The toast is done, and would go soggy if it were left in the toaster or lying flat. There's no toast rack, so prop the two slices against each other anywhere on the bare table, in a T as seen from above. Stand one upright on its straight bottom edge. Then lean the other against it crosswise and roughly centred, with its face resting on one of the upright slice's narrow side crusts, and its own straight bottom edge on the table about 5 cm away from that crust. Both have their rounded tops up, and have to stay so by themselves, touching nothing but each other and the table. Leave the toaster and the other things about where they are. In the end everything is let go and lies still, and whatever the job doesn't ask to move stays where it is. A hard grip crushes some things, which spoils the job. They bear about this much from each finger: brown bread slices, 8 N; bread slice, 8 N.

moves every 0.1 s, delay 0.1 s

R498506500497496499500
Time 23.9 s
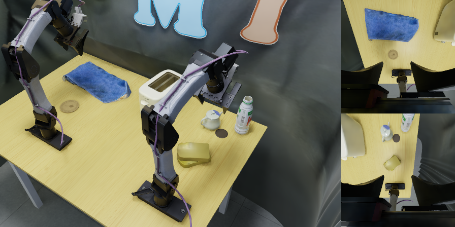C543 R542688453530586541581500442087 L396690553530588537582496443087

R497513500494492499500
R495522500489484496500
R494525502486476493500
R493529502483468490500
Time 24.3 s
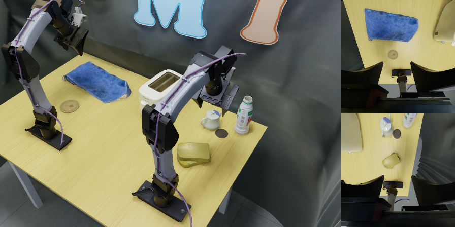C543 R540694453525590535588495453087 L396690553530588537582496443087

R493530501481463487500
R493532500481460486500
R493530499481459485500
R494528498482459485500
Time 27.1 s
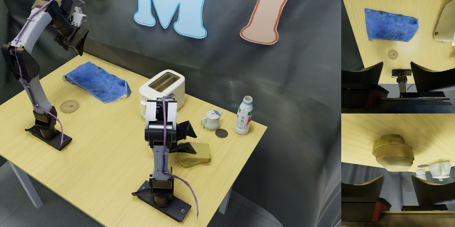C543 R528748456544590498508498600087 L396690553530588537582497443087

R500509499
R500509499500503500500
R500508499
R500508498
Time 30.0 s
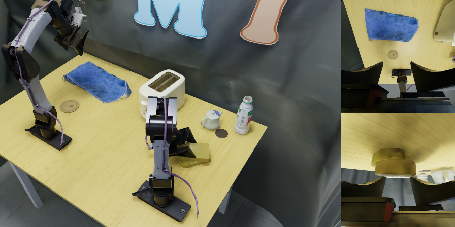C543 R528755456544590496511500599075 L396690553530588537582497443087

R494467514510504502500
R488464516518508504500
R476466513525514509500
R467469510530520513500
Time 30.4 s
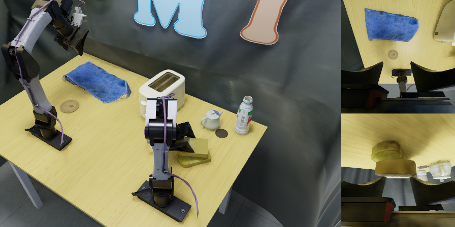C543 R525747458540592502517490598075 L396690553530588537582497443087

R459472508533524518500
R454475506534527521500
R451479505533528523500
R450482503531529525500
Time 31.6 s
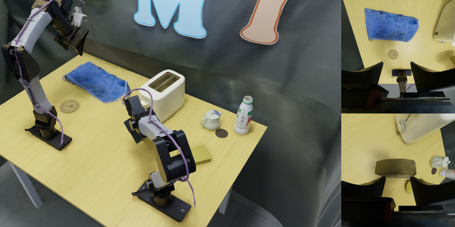C543 R477740468503566575591468525075 L396690553530588537582497443087

R480507503523528529500
R486507501521526528500
R497513499514520519500
R505519498508515511500
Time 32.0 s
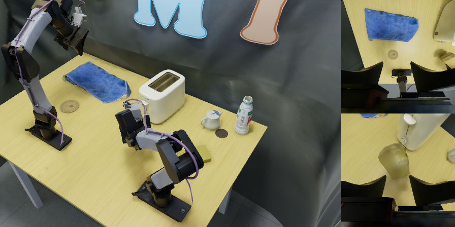C543 R468743470502548588600494501074 L396690553530588537582497443087

R508515498503510505500
R500500500500500500500
R500500500500500500500
hold
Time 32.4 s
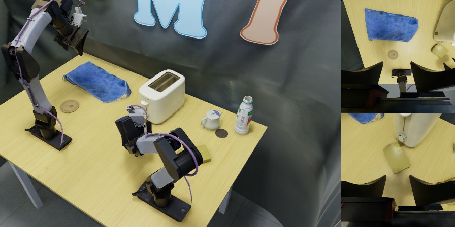C543 R468747469505548588600497496074 L396690553530588537582497443087

R500497502
R501497502
R497490514500496500514
R493483527498492500513
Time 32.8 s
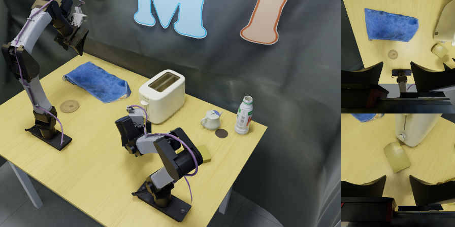C543 R468747469504549587600498497078 L396690553530588537582497443087

R491483546493482498508
R489485558489473496500
R489496556485465495500
R486500551484460496500
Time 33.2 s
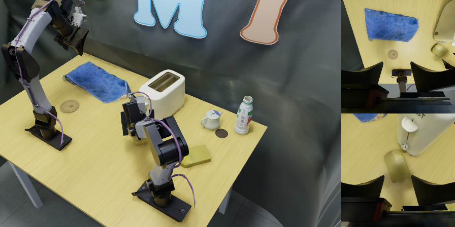C543 R469746483496559580600497508086 L396690553530588537582497443087

R486510531490468498500
R487518516497477500500
R491514503500486500500
R497507501501493500500
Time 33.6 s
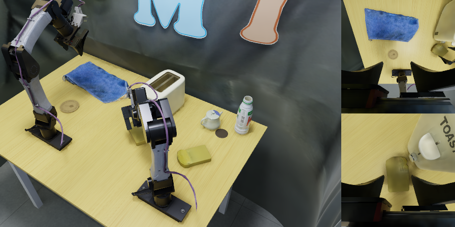C543 R466752493475570567593499536086 L396690553530588537582497443087

R501502499501496499500
R503503499
R504503499
R504503499
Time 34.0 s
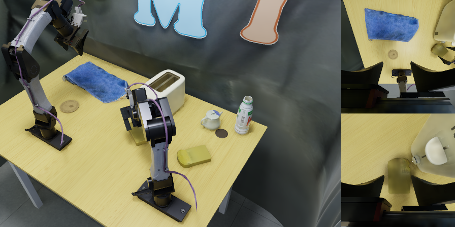C543 R465751493473569567592499539086 L396690553530588537582497443087

R504503499
R503502499
hold
hold
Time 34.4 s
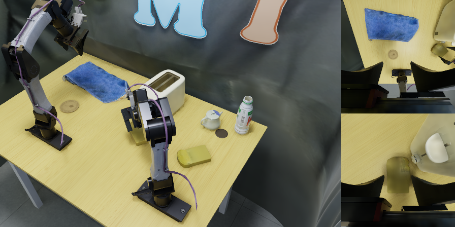C543 R466752493473570567592498539086 L396690553530588537582497443087

hold
R501502501
R502505501
R502507500
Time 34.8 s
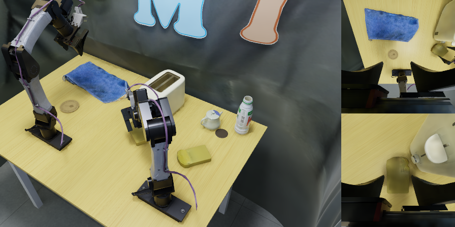C543 R466752494473569568592497539086 L396690553530588537582497443087

R502509499
R502510499499501500500
R502509499
R502510499
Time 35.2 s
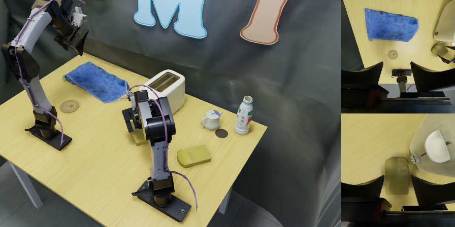C543 R467754494473569568592497539086 L396690553530588537582497443087

R502510499
R501509499
R500509499
R500509499
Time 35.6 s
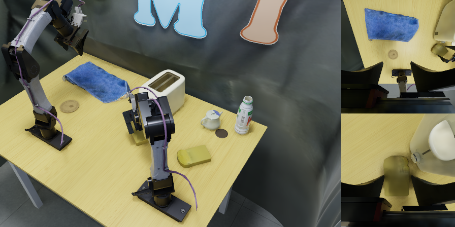C543 R467757494474569568592497538086 L396690553530588537582497443087

R500508499
R501510498
R501511498
R501511498
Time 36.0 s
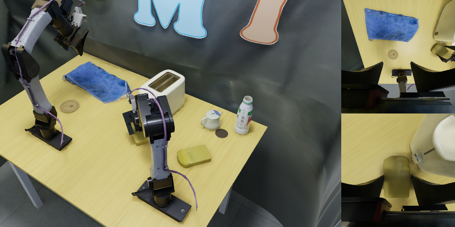C543 R467759494473568568592498539086 L396690553530588537582497443087

R501510498
R501509500
R501508500
R501507499
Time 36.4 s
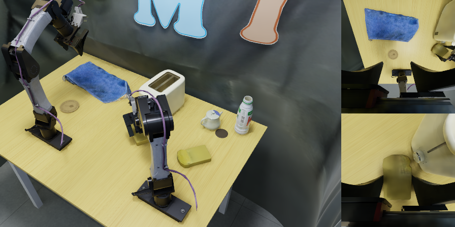C543 R467761494473569568592498539086 L396690553530588537582497443087

R501504499
R501503499
R501502499
R501502499
R501502500
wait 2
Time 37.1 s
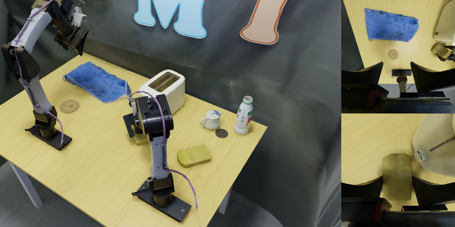C543 R467762493473569567592498539086 L396690553530588537582497443087

R501500500500501500495
R501500500500500500495
R500500500500500500495
R500500500500500500495
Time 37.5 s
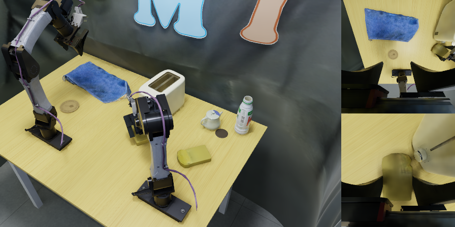C543 R467762493473569567592498539081 L396690553530588537582497443087

R500499500500500500495
R500500500500500500495
R500500500500500500495
R500500500500500500495
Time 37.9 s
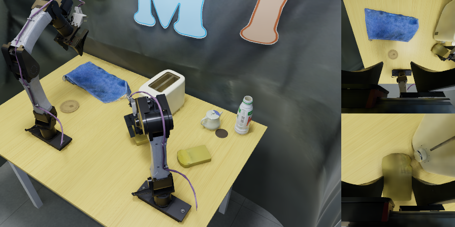C543 R467762493473569567592498539077 L396690553530588537582497443087

R500500500500500500495
R500500500500500500495
hold
R500500500500500500508
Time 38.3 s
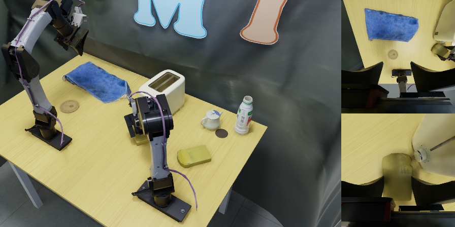C543 R467762493473569567592498539075 L396690553530588537582497443087

hold
hold
hold
R498486505501500501500
R496473510503500501500
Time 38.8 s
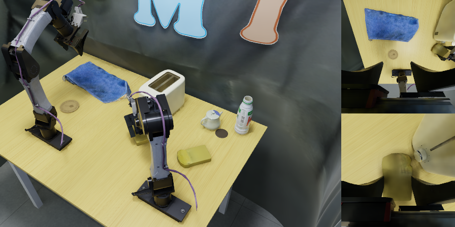C543 R467762493473570567592498539075 L396690553530588537582497443087

R487468504504499501500
R479465500506499502500
R466468491507499503500
R456474481506500502500
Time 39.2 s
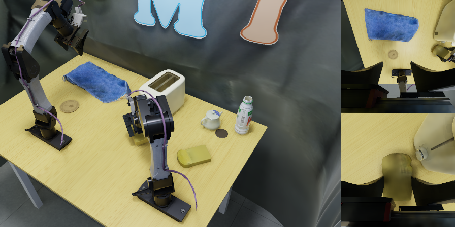C543 R465759491473571565592498540076 L396690553530588537582497443087

R459489475502500502500
R467503473500500501500
R483514482499502500500
R492518490
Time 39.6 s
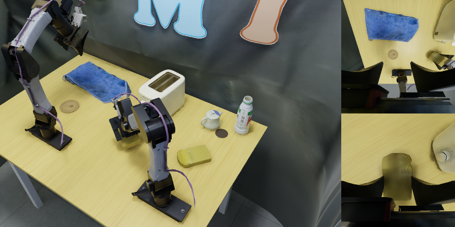C543 R451758483470569565590497544076 L396690553530588537582497443087

R498514497
R500510495
R497501498
R496499499
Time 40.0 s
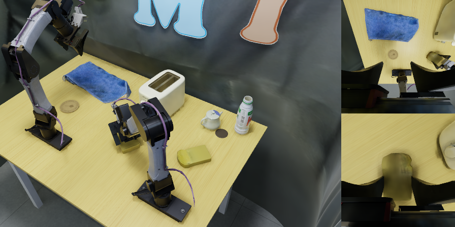C543 R452762482472570566591497542076 L396690553530588537582497443087

R496498499
R496499499
R496499499
R497499499
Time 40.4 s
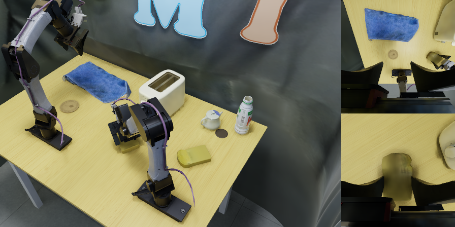C543 R451762482472569566591497542076 L396690553530588537582497443087

hold
hold
hold
hold
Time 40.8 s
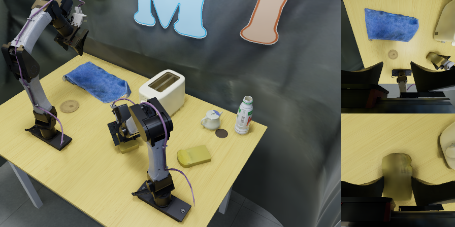C543 R451762482472569566591497542076 L396690553530588537582497443087

R500499500500500500514
R500499500500500500511
R500499500500500500507
hold
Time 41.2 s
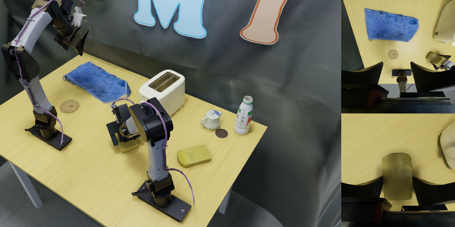C543 R451762482472569566591497542086 L396690553530588537582497443087

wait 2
R497484505501500501500 L506507494496498500500
R494470510503500502500 L511514488493495500500
R498458512505503503500 L521525475488489500500
R501451514507506504500 L528531466485484500500
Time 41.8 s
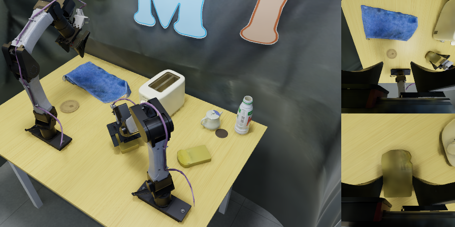C543 R451760480473572564591497542086 L400695549528591531583493445087

R522459507507518504500 L534534457484479500500
R541468502506529503500 L536534452484474500500
R560478493505539502500 L537536449485471500500
R575491484504546501500 L537537449485469500500
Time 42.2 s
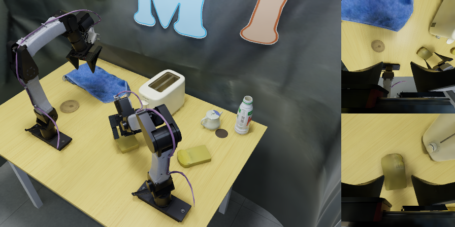C543 R460749479486568572598497522086 L412709533521597515591486460087

R581497480504549500500 L537538449485468501500
R583499479505551499500 L538538449485468501500
R583498480506551497500 L541538449484468501500
R583498480507551496500 L542540448482468501500
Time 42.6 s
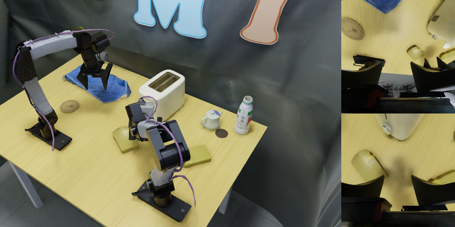C543 R484750471523567570596494474086 L424723517516599506598485485087

R582496481508550496500 L544541445480468502500
R581494481508550496500 L543542443479468503500
R578492480508549496500 L543540441478467504500
R575491478508548495500 L542539441477467505500
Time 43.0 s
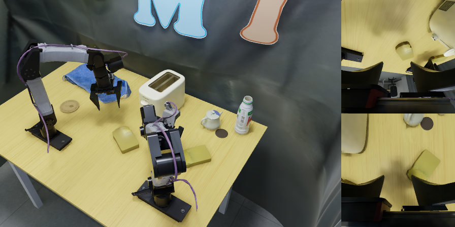C543 R506750465555563555575493434086 L437736502516599494598485509087

R568491479509545495500 L537537446478469506500
R562492480509542495500 L531536451480472507500
R542500489508529496500 L517532468485480506500
R525509497506517496500 L506530482490486505500
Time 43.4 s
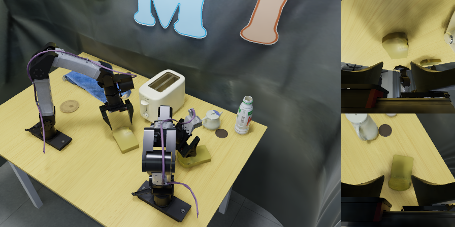C543 R528750457577558525534495406086 L450751485516596479592492538087

R513507501504508497500 L499518492494492504500
R508507494499505498500 L497509494496495504500
R507502493499504498500 L499503495497497502500
R507501495499504498500 L499502495498498502500
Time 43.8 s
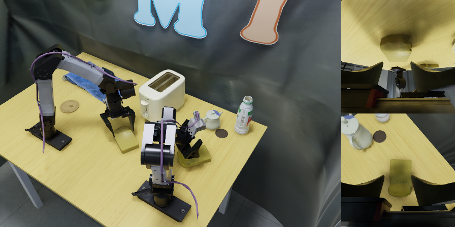C543 R529752458579556524530499405086 L450755484516596477590496544087

R506501495499503498500 L498502495
R506501495499503498500 L498502495
R505501496 L498502496
R503501498 L498502497
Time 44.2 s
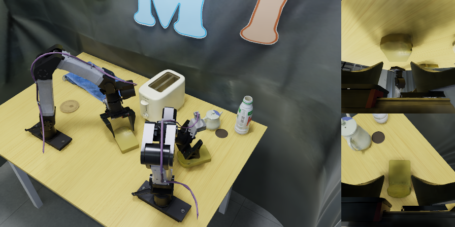C543 R531752457580555522528498404086 L450755483515596476589497545087

R502500499 L498502498
hold
hold
hold
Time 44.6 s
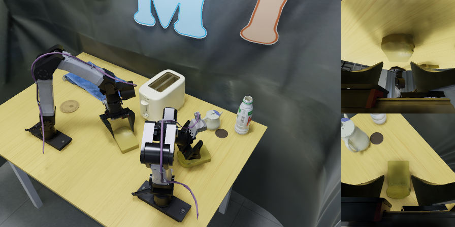C543 R531752457581555521527498404086 L449755483514596476589498545087

hold
R500502500 L502503499
R500505499500501501500 L503505498
R500507498 L504506498
R499508497500502501500 L505505499500499499500
R499508498 L505506499
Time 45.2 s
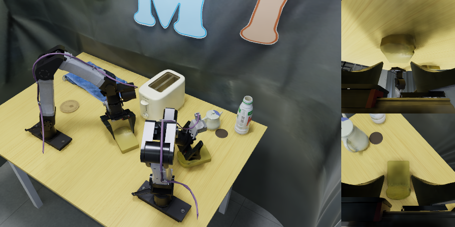C543 R531754457581555521526498403086 L450757482514596476589498545087

R499508498500502500500 L505505498
R499508498 L503506498
R499509499 L503507499
R499507500 L502505500
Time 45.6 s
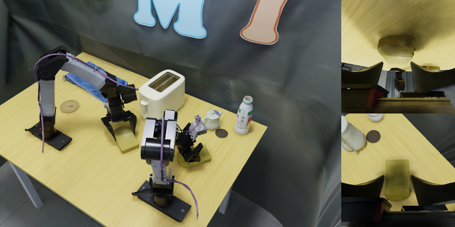C543 R532756456581555519524498403086 L451759481515596476589498545087

R499507500 L501506501
R499508500 L501506501
R498507499 L501505501
R498508498 L500506501
